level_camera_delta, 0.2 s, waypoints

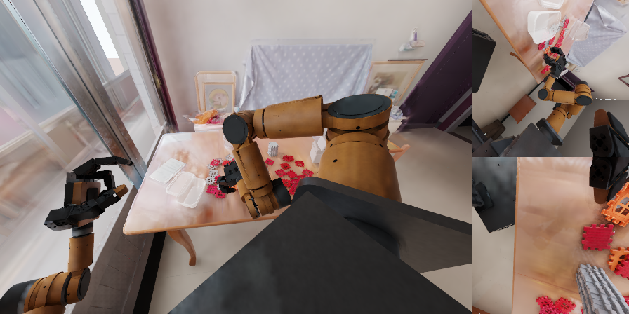R 0 656 516, 15 99 -7, -38 0 -92, 69, tips -95 -70 152, -117 -141 153, -93 -160 152, -38 -90 42, -19 -109 35. L -334 357 302, 97 -2 26, -26 -10 96, 69, tips -94 70 152, -117 143 154, -92 160 151, -37 91 42, -18 109 35. Base. Head -38 42. Camera 686, 0 66 75, 100 0 0

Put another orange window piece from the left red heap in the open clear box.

R500505499500500500499t501500500i499499500m499499500r500500501l500500500 L500500500500500500499t500500500i500500500m499501500r500500500l500500499 B500500500 E501500
